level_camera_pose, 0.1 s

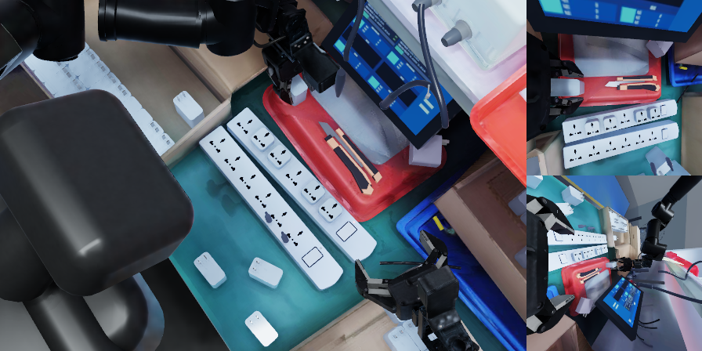R 193 1032 179, -38 38 85, 91 0 40, 107. L 64 1126 482, 18 95 -26, -83 1 -56, 42. Camera 1200, 0 96 27, 100 0 0
R548758295462538585591500540107 L516782371518595474417501444042

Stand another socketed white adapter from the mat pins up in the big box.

R548758295463538585592500540107 L516782371517595474417500444043
